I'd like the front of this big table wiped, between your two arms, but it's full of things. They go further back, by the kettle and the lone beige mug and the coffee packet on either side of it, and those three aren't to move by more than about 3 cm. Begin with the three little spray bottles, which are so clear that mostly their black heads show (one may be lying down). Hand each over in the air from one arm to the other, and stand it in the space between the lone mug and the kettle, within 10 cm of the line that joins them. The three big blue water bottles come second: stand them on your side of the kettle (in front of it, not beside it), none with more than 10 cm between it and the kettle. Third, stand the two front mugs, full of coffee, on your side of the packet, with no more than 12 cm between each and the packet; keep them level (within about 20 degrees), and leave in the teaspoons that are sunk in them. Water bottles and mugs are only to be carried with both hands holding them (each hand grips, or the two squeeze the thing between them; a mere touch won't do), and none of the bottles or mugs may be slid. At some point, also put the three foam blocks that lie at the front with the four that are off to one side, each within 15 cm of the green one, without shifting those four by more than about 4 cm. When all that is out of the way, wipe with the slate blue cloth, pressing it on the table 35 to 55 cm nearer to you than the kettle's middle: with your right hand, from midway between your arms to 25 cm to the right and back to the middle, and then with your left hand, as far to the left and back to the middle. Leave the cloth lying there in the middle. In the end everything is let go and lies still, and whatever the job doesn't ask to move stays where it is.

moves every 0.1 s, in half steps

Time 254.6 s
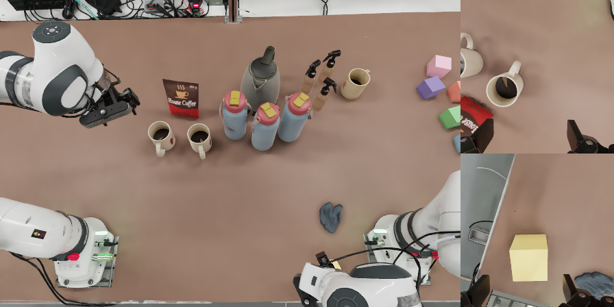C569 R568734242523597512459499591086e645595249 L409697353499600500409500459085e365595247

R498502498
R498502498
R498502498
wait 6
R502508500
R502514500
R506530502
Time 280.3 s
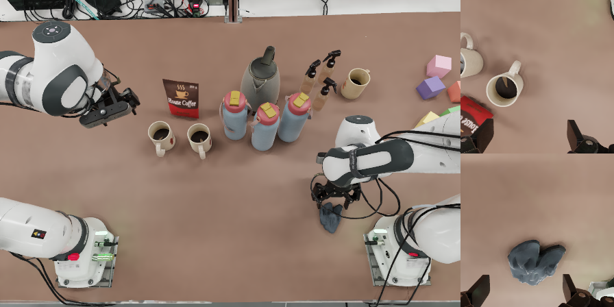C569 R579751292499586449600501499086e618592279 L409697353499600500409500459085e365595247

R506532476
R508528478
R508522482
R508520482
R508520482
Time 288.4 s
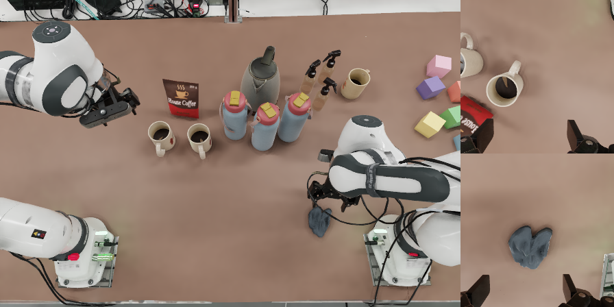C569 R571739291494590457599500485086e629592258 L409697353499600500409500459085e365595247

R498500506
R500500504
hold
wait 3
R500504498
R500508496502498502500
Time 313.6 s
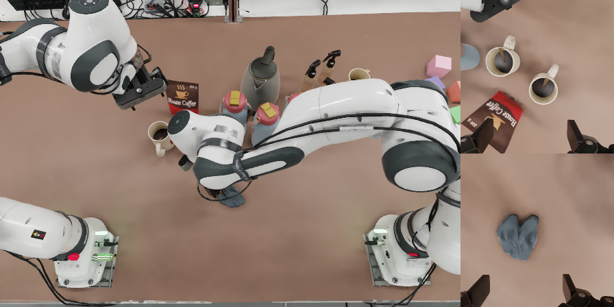C569 R496734312533593482555496584086e579618303 L434686362501600502413502451085e371592261

R566436501502522510500 L588468527498486506500
R566438499502524512500 L588468527500486506500
R564444499504524512500 L582470525500486508500
R568446503504526512500 L586472519500484508500
R572448505506526512500 L588472515500484508500
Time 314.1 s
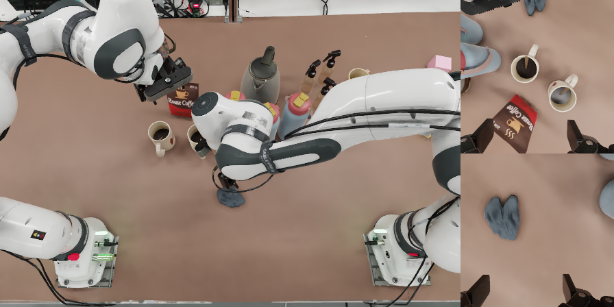C569 R507722314527594481565497576086e592605297 L450681364501600502417502445085e375592270

R568454505506526512500 L584476513500484506500
R574458507506528514500 L586478505502484506500
R578460507508530514500 L588480499502482506500
R574466509508528514500 L582482495502482508500
R580472513510530514500 L582490483502482508500
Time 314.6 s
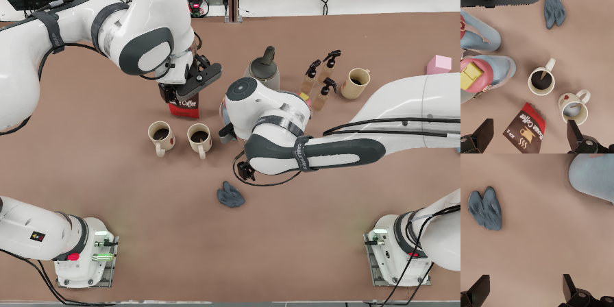C569 R521714317520596481577497564086e606596287 L466678361500600502422501437085e380593278

R584478515512534514500 L582496475502482508500
R580484515512532514500 L574500475502482506500
R584484515512532512500 L568512467504482508500
R586484517512534512500 L562522461506482508500
R578484515512532512500 L554526461506484508500
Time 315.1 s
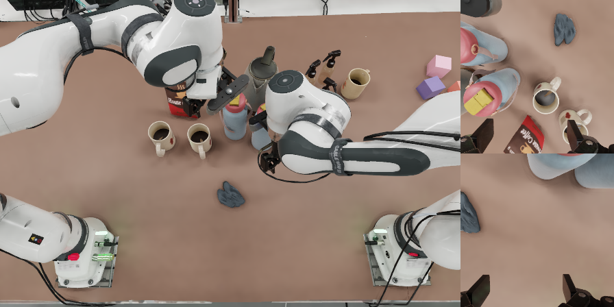C569 R537711320513598484588497548086e619592274 L479681353497600503428500430085e384594283

R578480517514532514500 L552534459506484508500
R580478517514532514500 L550542459508484508500
R574476517514532512500 L546544463510486506500
R576470519516532512500 L542552460510486506500
R576466519516532512500 L538558456510488506500
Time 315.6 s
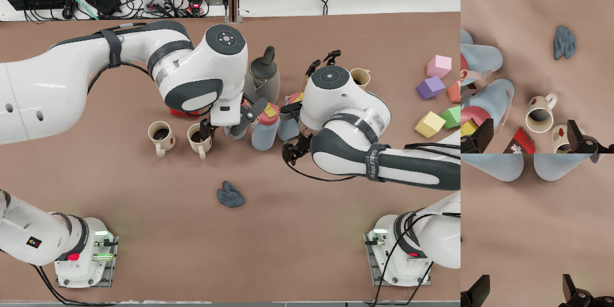C569 R552708323507599489595497530086e631592260 L487690342492600504434498425085e388595286

R570466519516530512500 L530558460510488506500
R568464517514528510500 L528562456510488506500
R564462517514528510500 L526564456512488508500
R558464515512524508500 L522562458512490506500
R548466511510520508500 L522564456512490506500
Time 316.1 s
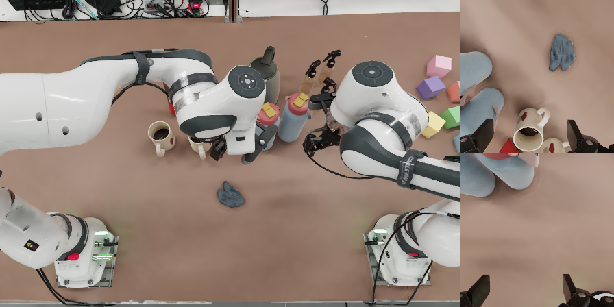C569 R565703327503600495599498514086e640595247 L491701331487599507439498421085e392597289

R540470508508518506500 L522568454510490506500
R532474506508514506500 L520564458510490506500
R526476506506512504500 L520566458510492506500
R522478508506510504500 L520570456510492506500
R520478508506510504500 L520566458510492504500
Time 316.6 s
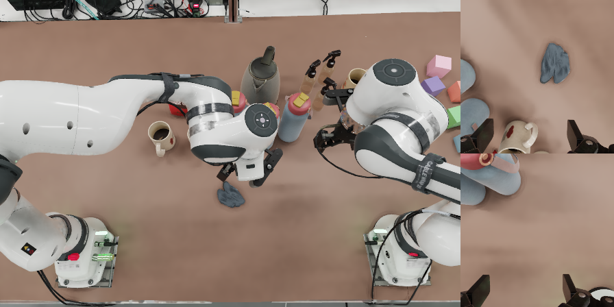C569 R571700328501600498600499506086e643598241 L494714321482598509442497418085e398600292

R514482508506506504500 L518568456510492504500
R508486506504504502500 L518570456510492504500
R504488504 L516564462510492504500
R502488504 L516562464510492504500
R502488506 L514558470510492504500
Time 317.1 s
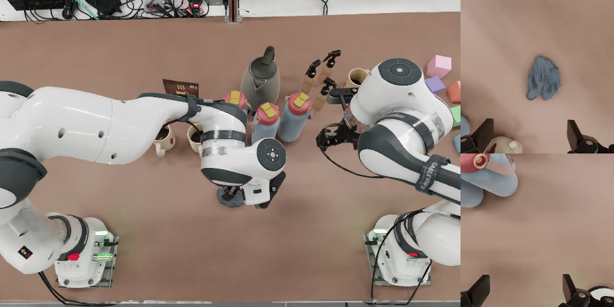C569 R572699328501600499600499505086e644599239 L495727311477597511446497416085e405605295

R500488506 L514542484510494502500
R500490506 L516536488508496500500
R500492504 L518528492508496500500
R500494502 L518524494508496500500
L518516500508496498500
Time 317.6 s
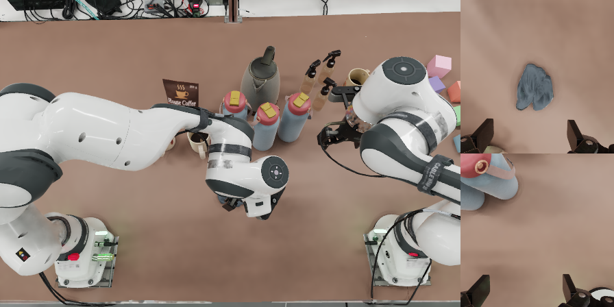C569 R572698329500600500600500504086e645599238 L495734306474596512447497415085e409608296

L520514502508496498500
L520512504508496498500
L520512502508496498500
L520512500506496498500
L520514500506496498500
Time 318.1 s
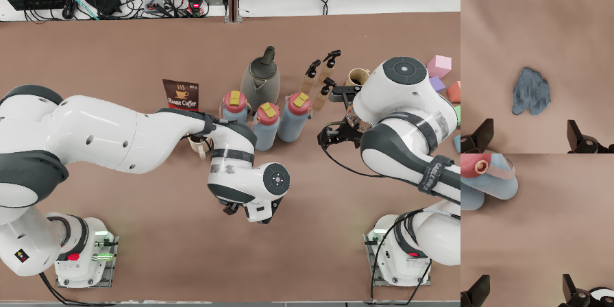C569 R572698328500600500600500504086e645600237 L495737303473595513448497415085e411609296

L520514502506496498500
L520510506506498498500
L520504508506498498500
L520500510506498498500
L520498512508498498500
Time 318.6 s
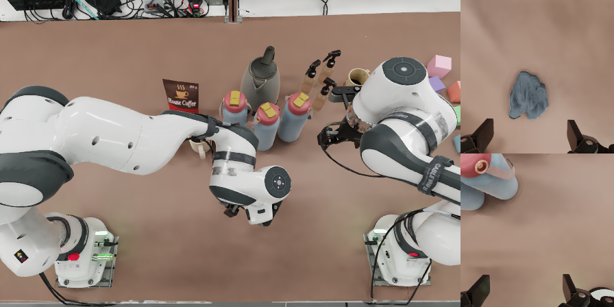C569 R572698328500600500600500504086e645600237 L495739302472595513448496414085e412610297

L518496514508498498500
L516498512506498498500
L512498510
L508498506
L502498504
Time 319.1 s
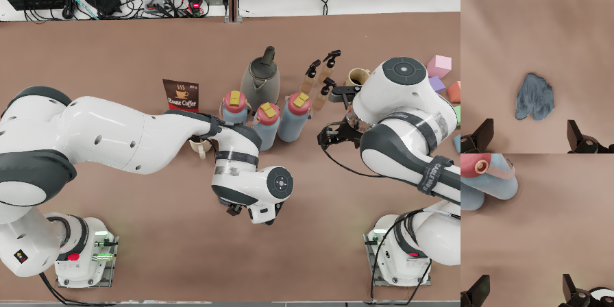C569 R572698328500600500600500504086e644600237 L498738304473595515449499414085e413611297

hold
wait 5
L498504498
L498508498
L494522498
L492536496
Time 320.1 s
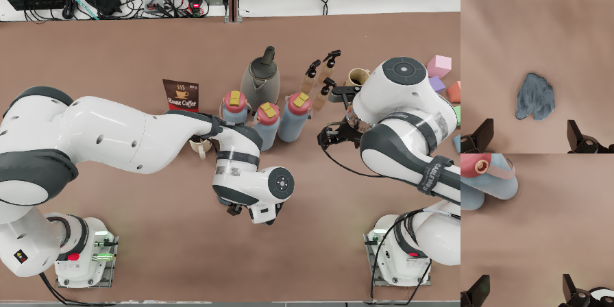C569 R572698328500600500600500504086e644600237 L497739304473595515449499414085e414612298

L488550496
L486560498
L486562502
L486560504
L486554506
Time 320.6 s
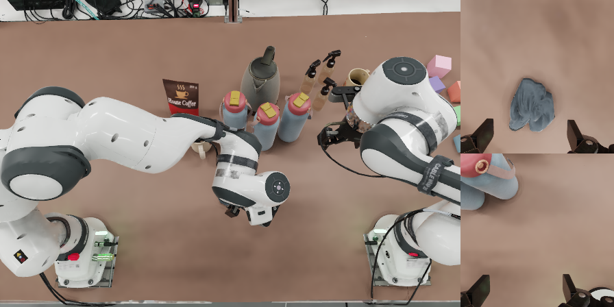C569 R572698328500600500600500504086e644600237 L495748304471595515449498414085e416615300

L486548506
L490534504
L490528504
L490526504
L492522502
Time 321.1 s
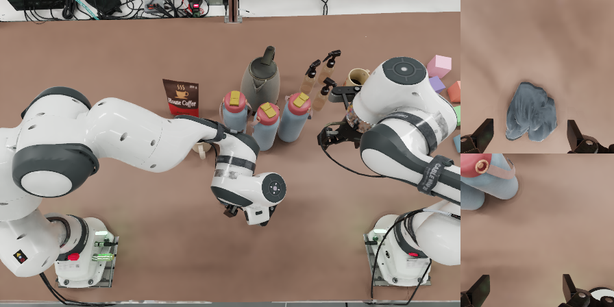C569 R572698328500600500600500504086e644600237 L494753305471595515449498414085e418617302

L490522502
L490524502
L490524504
L490526504
L490524502
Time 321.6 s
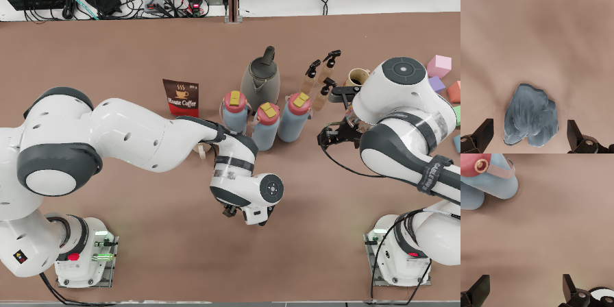C569 R572698328500600500600500504086e644599238 L493756306471595515449498414085e418618302

L492520502
L494514500
L494510500
L496508500
L496506500
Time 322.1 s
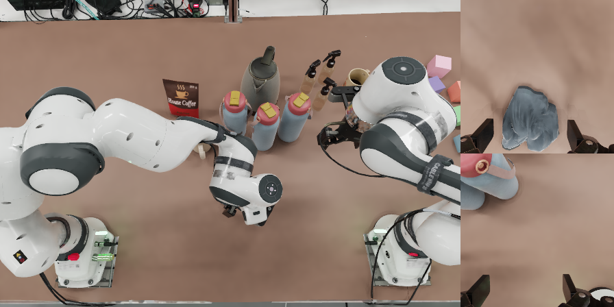C569 R572698328500600500600500504086e644599238 L493758305472595515449498414085e419619303

L494504500
L494502502
L496498502
L496494502
L498492502
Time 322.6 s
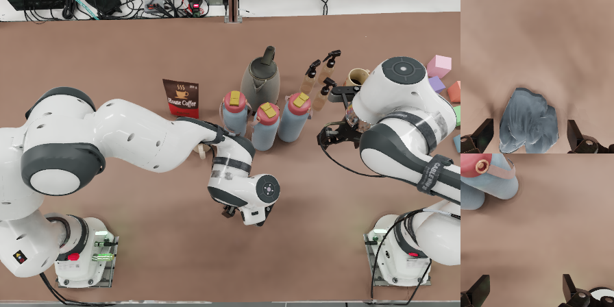C569 R572698328500600500600500504086e644599238 L493759305473595514449499414085e419619303

L498492502
L498492502
L498492502
L498494502
L498496502
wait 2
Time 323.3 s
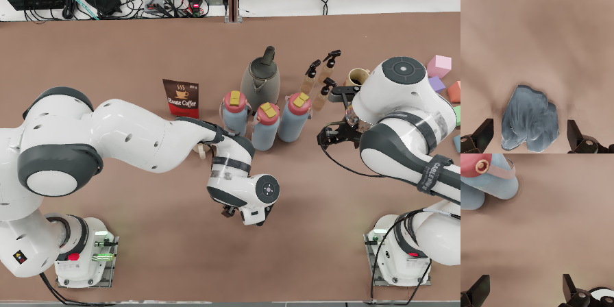C569 R572698328500600500600500504086e644599238 L492758306473595515449499414085e418618302

hold
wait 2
L500500498500500500460
L500500498500500500460
L500500498500500500460
L500500500500500500460
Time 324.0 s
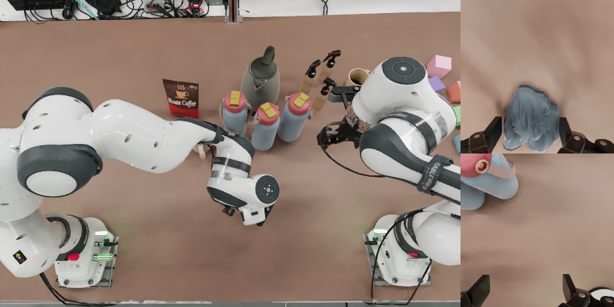C569 R572698328500600500600500504086e644599238 L492758306473595516449500414069e418618302

L498502500500500500460
L500502500500500500460
L500502500500500500460
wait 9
L500504500
L500506502
L498510502
L488512502
L478514502
L466514502
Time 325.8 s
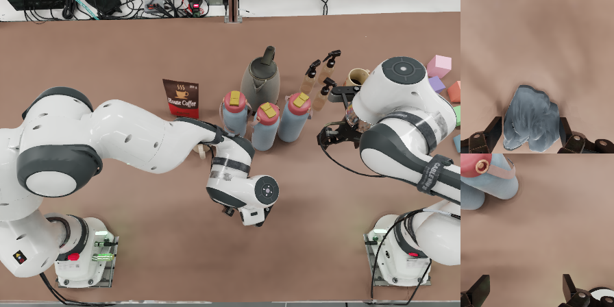C569 R572698328500600500600500504086e644599238 L492758306474595516449500414069e418617302

L456514502
L438514501
L422514499
L404516499
L392514499
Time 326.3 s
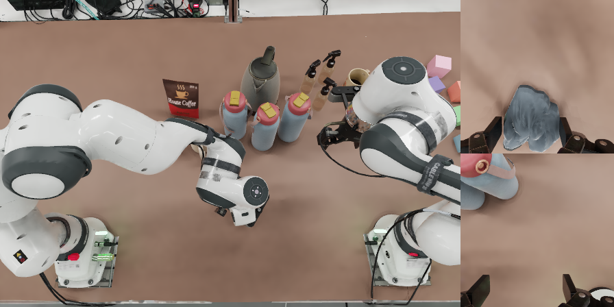C569 R572698328500600500600500504086e644599238 L485758306474595517448501414069e414613300

L384514497
L380512495
L380512493
L380510491
L382510491
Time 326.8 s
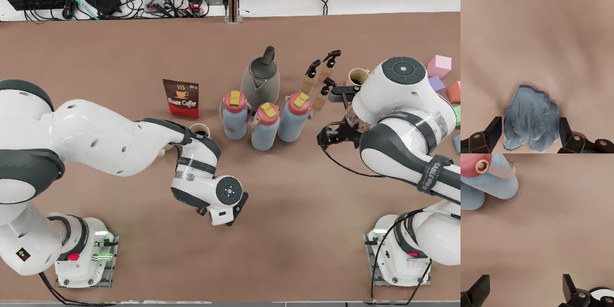C569 R572698328500600500600500504086e644599238 L468758306474595517449502414069e406606297

L382508489
L384508489
L384506489
L384506489
L384504489
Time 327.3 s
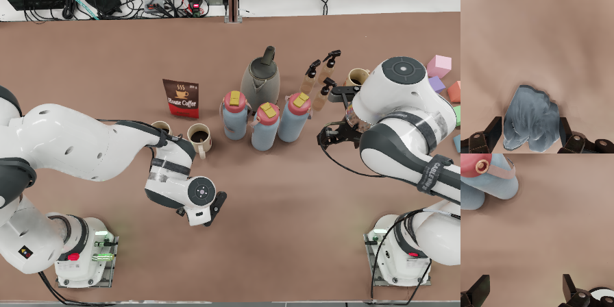C569 R572698328500600500600500504086e644599238 L451758306474595517450502413069e398600292

L386504489
L390504491
L414502491496502502490
L424502491
L434502493496504502490
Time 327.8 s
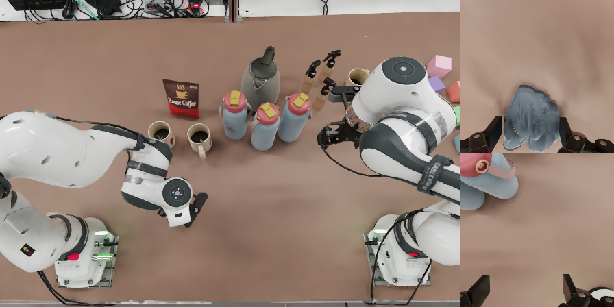C569 R572698328500600500600500504086e644599238 L437758305474595517451502413069e391597286

L440502493494504502490
L454502496494504502490
L458502498496502502490
L462502498
L464502498
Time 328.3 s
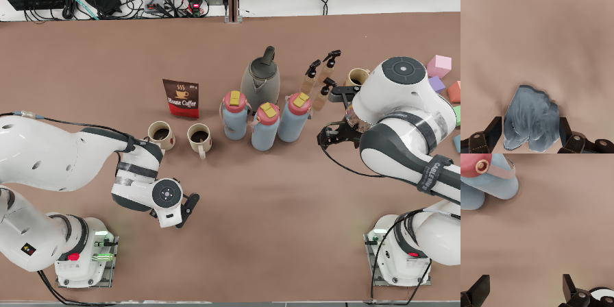C569 R572698328500600500600500504086e644599238 L431758305474595517450502413069e389595283

L464502498
L464502500
L462502500
L466502502496504502490
L470502502496504502490
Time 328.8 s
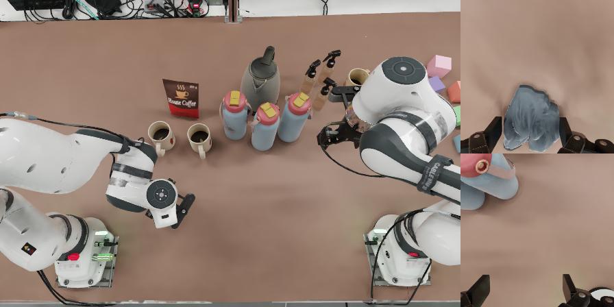C569 R572698328500600500600500504086e644599238 L428758304474595517451502413069e387595282

L476504502496504502490
L480504502496504502490
L484504504496504502490
L500500500500500500490
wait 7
L510500500
L520500500
L530502502
L540502502
L558502503
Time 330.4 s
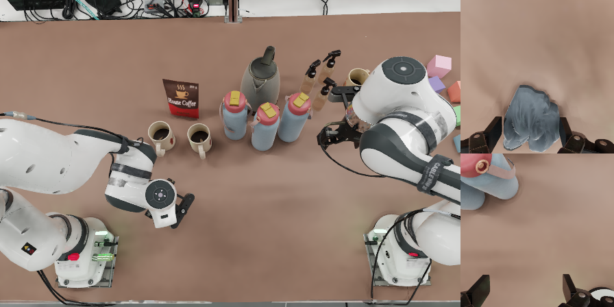C569 R572698328500600500600500504086e644599238 L428758305474595518451503413069e388595282

L572506501
L586512499
L596516497
L602520497
L606522497496500504490
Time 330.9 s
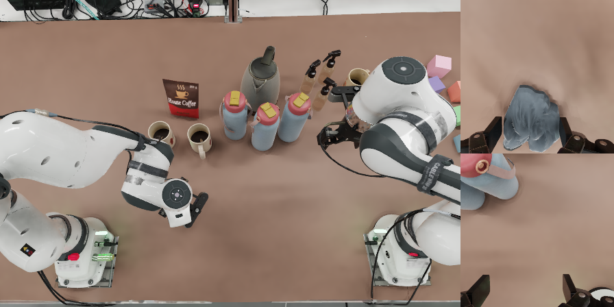C569 R572698328500600500600500504086e644599238 L440758306475595519450504413069e392597287

L606524499496500504490
L610522497
L610524493494498502490
L610524493494498502490
L610526493494498502490
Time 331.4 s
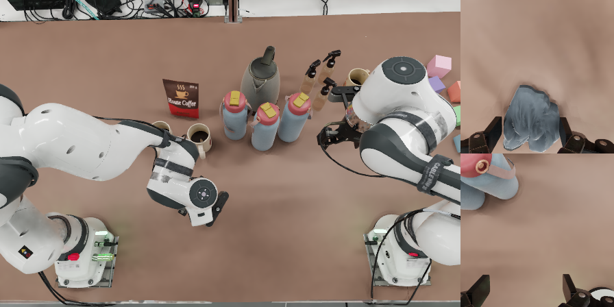C569 R572698328500600500600500504086e644599238 L456758307475595520450505414069e400602293

L610524493494498502490
L610526493494498502490
L610526493494496504490
L610528493494496504490
L610528495494496504490
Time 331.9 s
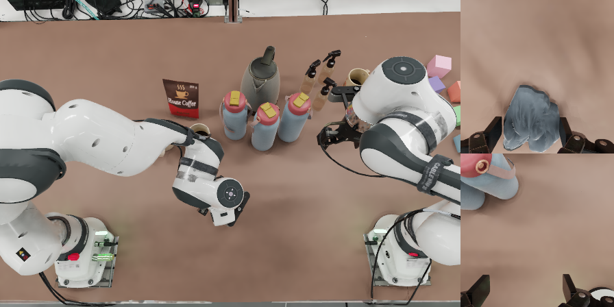C569 R572698328500600500600500504086e644599238 L473758307475595520449505414069e408608298

L608528495494496502490
L600530495494496502490
L578530495494496502490
L570530493494496504490
L562532493492496504490
